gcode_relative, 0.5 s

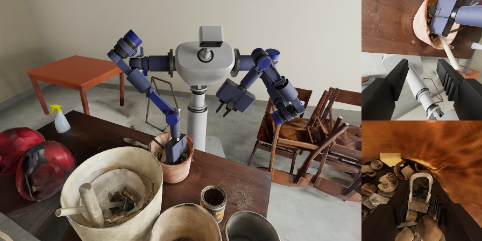R 597 -160 97, 25 5 -97, 86 -47 19, 25. L 515 50 366, -11 -47 -88, -21 -85 48, 34. Base. Camera 1305 -160 862, -83 2 -56, 2 100 0

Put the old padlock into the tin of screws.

T1 G91 G1 X3.6 Y-2.0 Z97.4 A2.6 B-0.7 C-3.1 S0.0
